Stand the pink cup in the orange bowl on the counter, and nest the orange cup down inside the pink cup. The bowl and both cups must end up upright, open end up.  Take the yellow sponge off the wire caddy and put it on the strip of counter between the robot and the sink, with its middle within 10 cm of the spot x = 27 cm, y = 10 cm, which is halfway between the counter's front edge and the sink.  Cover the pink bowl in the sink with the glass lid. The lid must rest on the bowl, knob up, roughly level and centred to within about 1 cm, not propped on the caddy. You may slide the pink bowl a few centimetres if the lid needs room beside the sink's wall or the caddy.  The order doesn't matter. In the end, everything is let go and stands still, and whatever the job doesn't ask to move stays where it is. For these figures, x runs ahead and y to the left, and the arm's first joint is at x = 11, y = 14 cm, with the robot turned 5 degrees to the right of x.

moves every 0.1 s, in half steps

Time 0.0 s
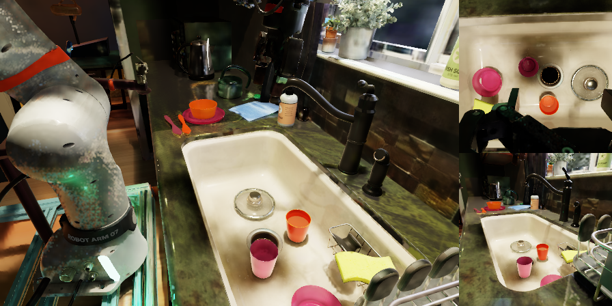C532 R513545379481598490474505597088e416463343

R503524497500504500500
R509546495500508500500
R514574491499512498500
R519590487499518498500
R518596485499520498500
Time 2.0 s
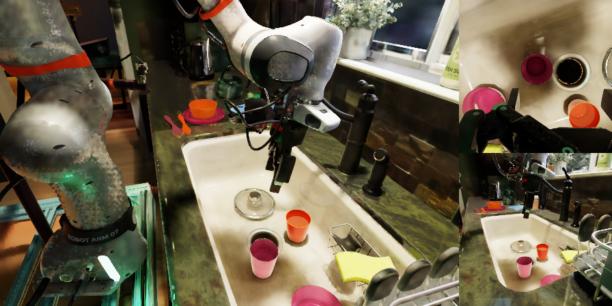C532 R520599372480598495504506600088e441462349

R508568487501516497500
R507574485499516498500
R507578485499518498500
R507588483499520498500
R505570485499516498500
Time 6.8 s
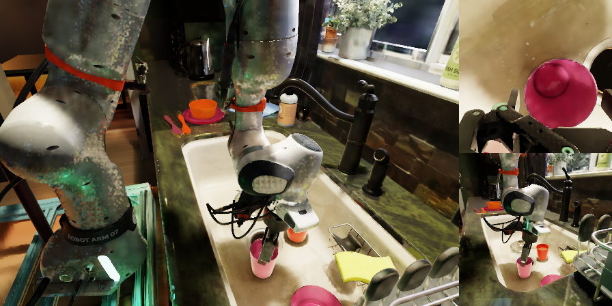C532 R519651364482598500531506595088e486483355

R496520501
R498516501
R498510501
R501506502
hold
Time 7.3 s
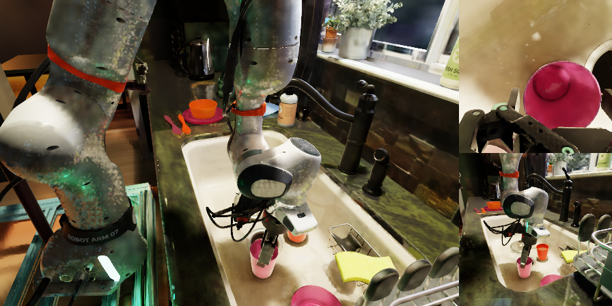C532 R518654364481598500531506595088e488485355

hold
hold
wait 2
R498500501500498500460
R499500498500500500460
R499500498500500500460
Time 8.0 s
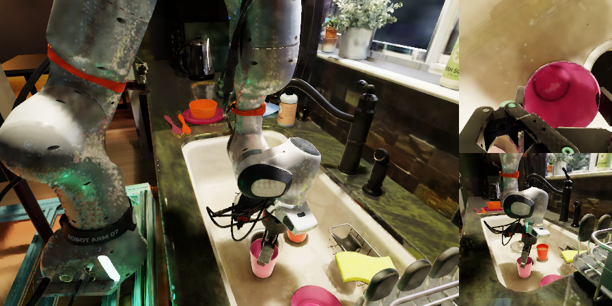C532 R518654365482598500530506595077e488485355

R499500496500500500460
R499500496500500500460
R499500496500500500460
R499476498
R499452498
R486418522
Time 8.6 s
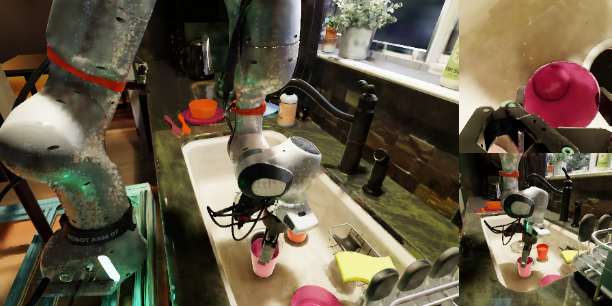C532 R519653365482598500530505595077e486484355

R474386545500498500490
R454364574499494498490
R438354594499492498490
R442386569
R437392569500492500490
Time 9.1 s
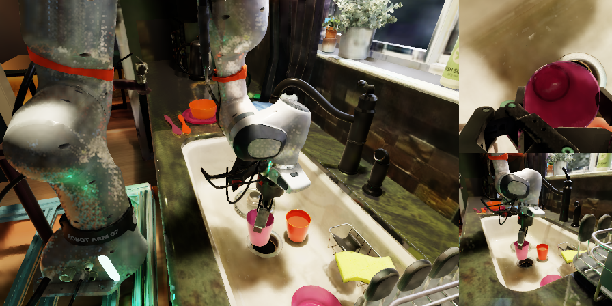C532 R516637378484599500526505597077e472473357

R435396568500490500490
R429392582501486502490
R426386596500484500490
R422386604500480500490
R420390603500478500490
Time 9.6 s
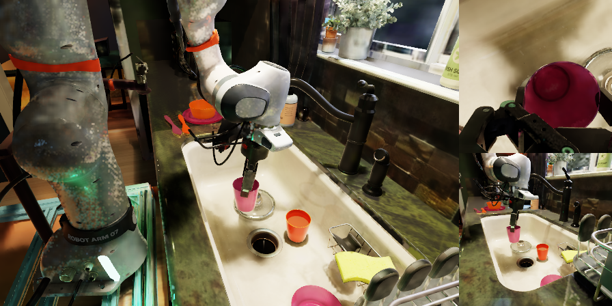C532 R505620397484599499514503599077e453465358

R426404590500480500490
R436418576500482500490
R443428567501482502490
R460448544499488503490
R462450547499488503490
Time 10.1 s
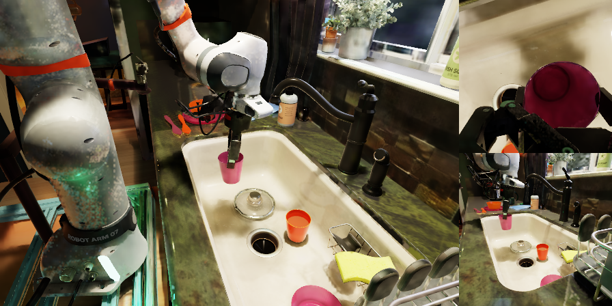C532 R496608412485599498501502600077e440463356

R460450554499488503490
R454446567499486504490
R461454552499490504490
R462452556499490503490
R461450558499490503490
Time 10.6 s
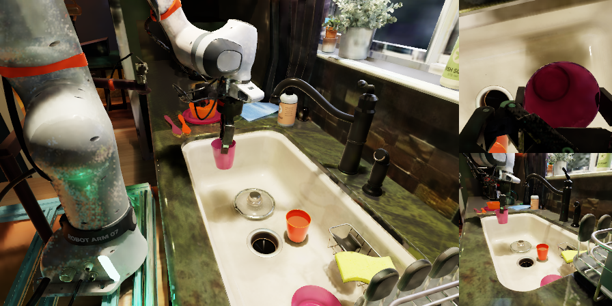C532 R490602423485599497491501600077e438462357

R459446570499488503490
R464454555499490503490
R466454559499492503490
R466454561498492505490
R464452572498490505490
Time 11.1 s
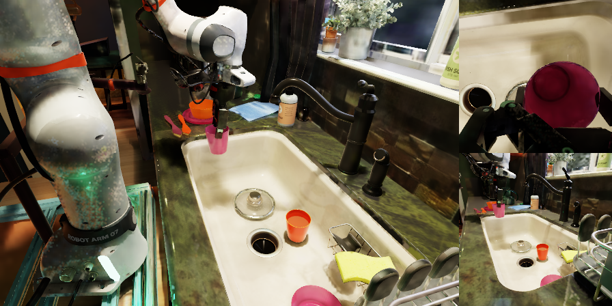C532 R485595435485599497484500599077e436462358

R469462557498492505490
R471464563497494503490
R473466567495494504490
R470462578495492504490
R477470561495494504490
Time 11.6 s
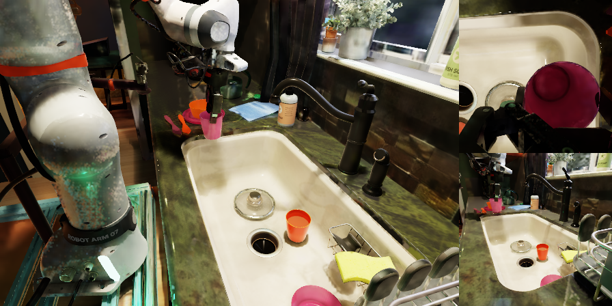C532 R480589449485599498478499598077e438463360

R480470564495494504490
R481470566495494504490
R480464577494494502490
R483470561494496502490
R483470565494496502490
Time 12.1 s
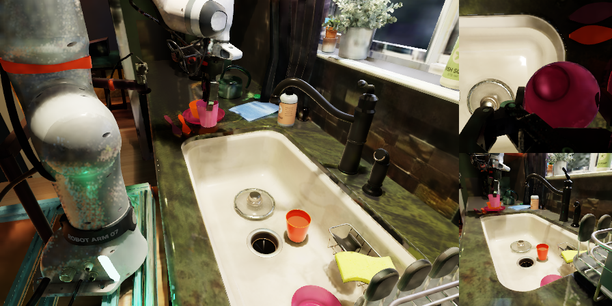C532 R476584460484599498475498597077e441464365

R482468570492496503490
R482464581492496503490
R485470565494498502490
R486470569494498502490
R487468570494498502490
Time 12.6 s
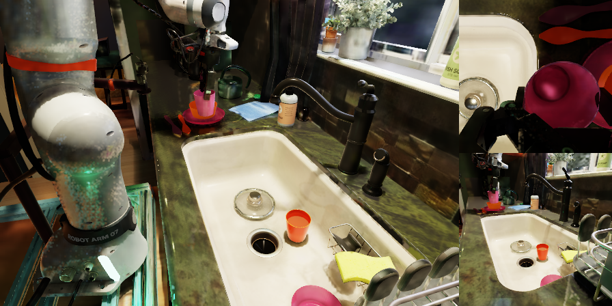C532 R473579474484599497473498596077e446467371

R484464582494498502490
R487470566494498502490
R489470570494498502490
R490468574494498502490
R488464581494500502490
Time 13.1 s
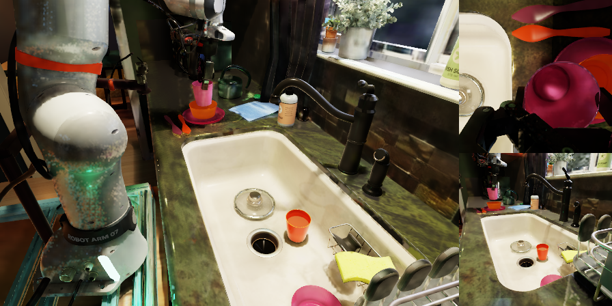C532 R470574487484599497471498596077e451471378

R489470565494500502490
R491474558494500502490
R495476551494500500490
R497476546
R496476542
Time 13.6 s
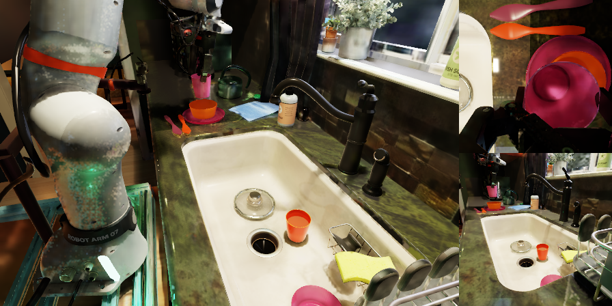C532 R468570498483599497471498596077e455476385

R497478535
R499484522
R502484516
R501486515
R501484515
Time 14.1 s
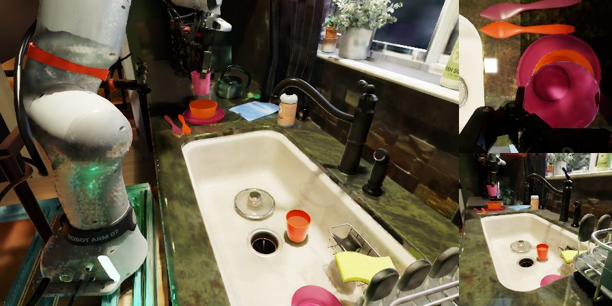C532 R468569502483598497471498596077e456479389

R499482515
R500482517
R500484513
R502486506
R503488501
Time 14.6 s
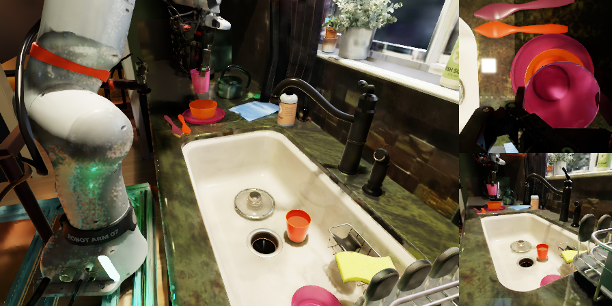C532 R467568505483598497471498596077e457480391

R503490497
R505490496
R504488494
R503490497
R502492499
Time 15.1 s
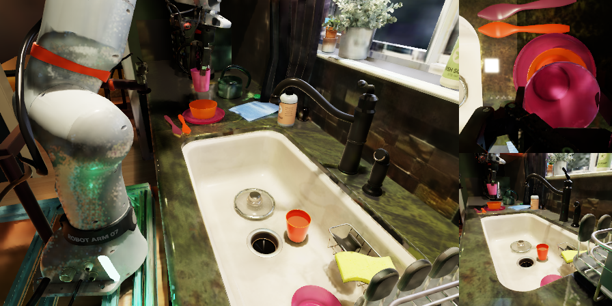C532 R468567505483598495471500596077e457481391

hold
hold
hold
hold
hold
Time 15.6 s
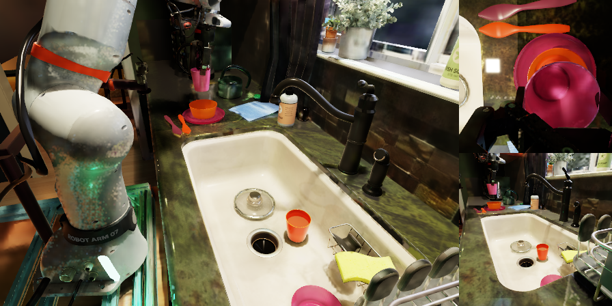C532 R468567505483598494471501596077e457481392

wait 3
R499516504
R501534510
R502552516
R502564523
R501568527
R502568529
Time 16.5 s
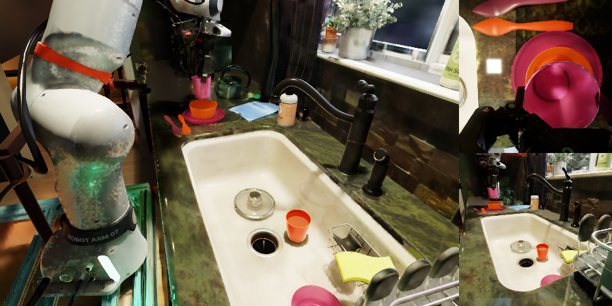C532 R468576506483598493470502596077e459484395

R501566527
R501564527
R502558523
R502552518
R502538516
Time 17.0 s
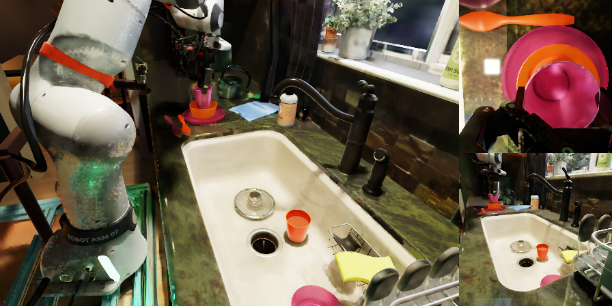C532 R468587508483598492470502595077e460489399

R502532512
R501526510
R501524508
R501518508
R500518506
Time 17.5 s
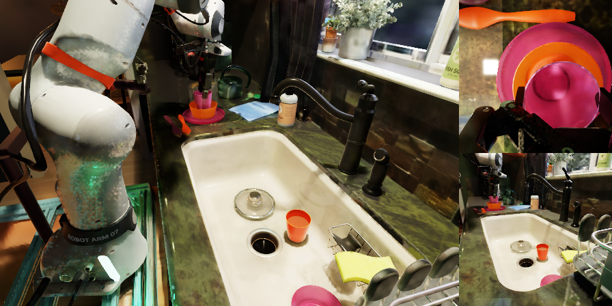C532 R468591509483598493470502595077e461491400

R500520506
R500522506
R499522504
R499516504
R501510502
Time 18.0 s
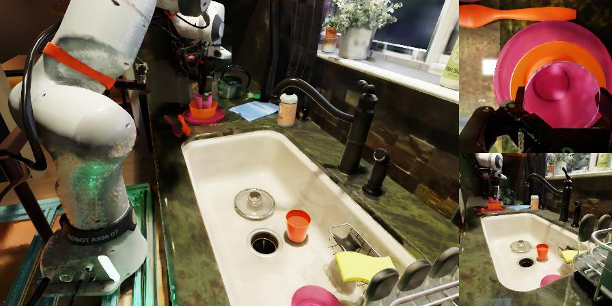C532 R468594510483598493470502595077e462492401

R501506502
R501504502
R501504502
R501504502
hold
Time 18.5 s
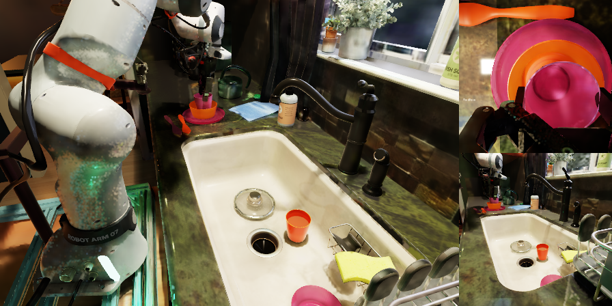C532 R468595510483598494471501596077e462492401

R499502496
R501500496
R501496496
R500496494
R500496494
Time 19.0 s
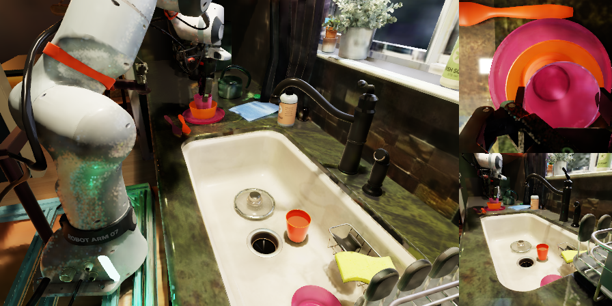C532 R468595511483598495471500596077e462492401

R500496494
R501496496500500500514
R501496497500500500512
R502496499501500502512
R502498499501500502506
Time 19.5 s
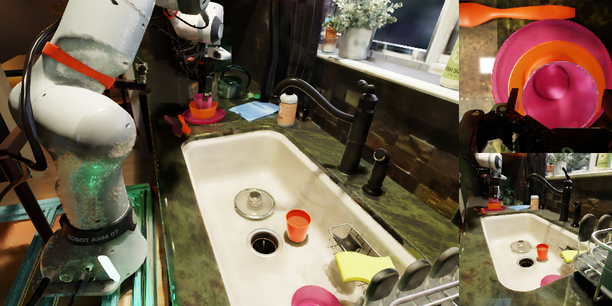C532 R468595510484599495471501596088e461491400

hold
hold
hold
R494500502
R494500502
R495500504
R497500503
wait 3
R499476503
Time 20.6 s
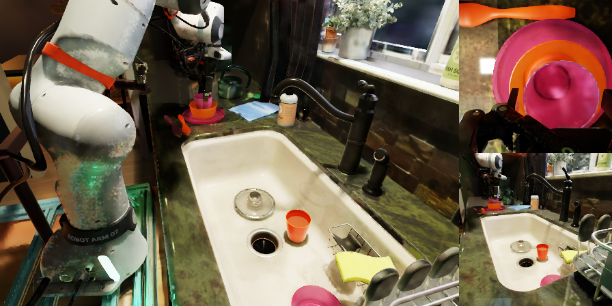C532 R468595510483598495471500596088e461490400

R498452501
R511428471505494496500
R525412438509488488500
R531438406508486487500
R533470389508488487500
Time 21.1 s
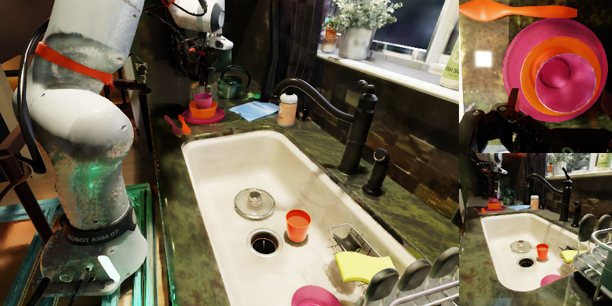C532 R471584505486599499467496594088e460483393

R531504383508490487500
R522516405507494489500
R519526410506496492500
R519530415506496494500
R522534412508496493500
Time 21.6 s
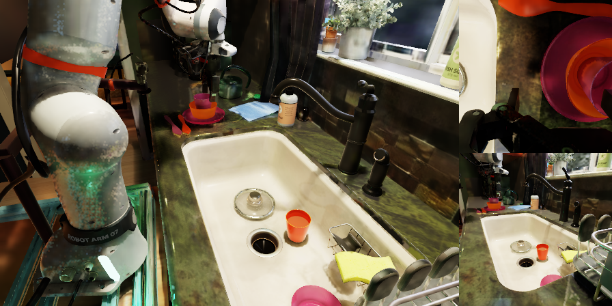C532 R476589490490599503464494593088e456474382

R519524428506496494500
R519526428506498494500
R519530428506498494500
R523536422506500494500
R518526436504500494500
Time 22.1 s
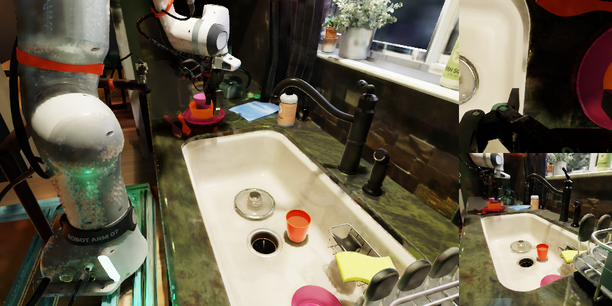C532 R479596479492599506463491593088e453471376

R522530435504500494500
R522532435506500494500
R525540427506500494500
R520530442504500494500
R521532440504502494500
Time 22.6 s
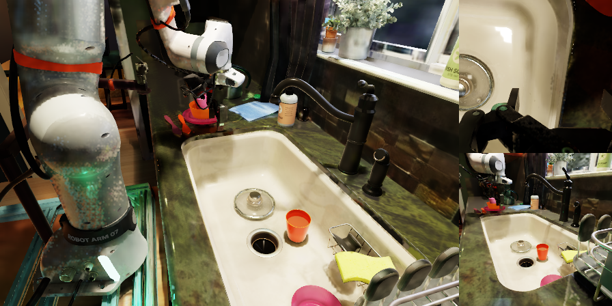C532 R484606465495599509465489593088e453469373

R522532441504502494500
R525540434504502494500
R521530446504502494500
R525530445504502494500
R527532444504502494500
